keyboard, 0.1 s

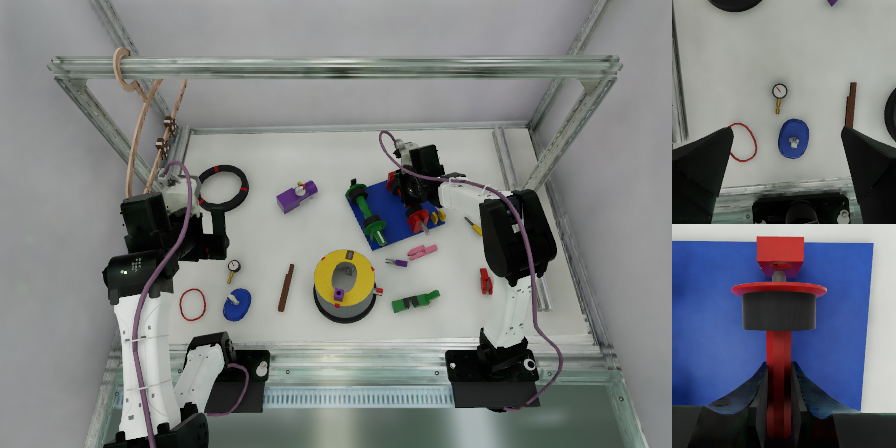R 163 916 625, -25 76 60, 93 1 37, 18. L -300 698 381, 6 67 74, 100 0 -7, 89. Camera 969, -3 86 51, 100 4 0

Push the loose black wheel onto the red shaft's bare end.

R> x14
